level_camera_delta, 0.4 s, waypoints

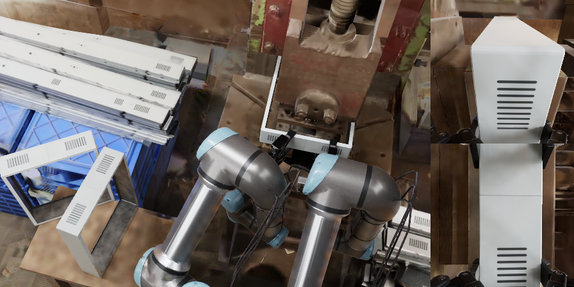R 381 1489 933, 24 -3 97, -1 -100 -3, 72. L 252 1489 964, 67 -2 74, -1 -100 -2, 72. Camera 1784, 0 84 54, 100 0 0

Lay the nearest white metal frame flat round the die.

R506531498500500500482 L505531499500500500482
